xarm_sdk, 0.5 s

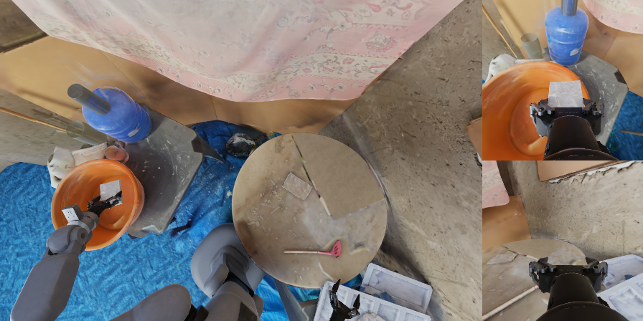R 378 -370 216, 96 4 -27, 3 -100 -5, 102. L 1 745 252, 35 43 -83, 78 -63 0, 93. Camera 385 260 1198, 13 11 -98, 63 -77 -1
right.set_servo_cartesian([377.9, -370.5, 215.6, -170.6, -73.9, -7.5])
right.set_gripper_position(850)
left.set_servo_cartesian([0.8, 745.2, 251.9, -180.0, -33.8, 51.0])
left.set_gripper_position(780)

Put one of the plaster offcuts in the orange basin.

right.set_servo_cartesian([377.9, -370.3, 215.6, -170.8, -73.9, -7.5])
left.set_servo_cartesian([-61.6, 791.6, 247.3, -180.1, -33.7, 53.1])
left.set_gripper_position(437)
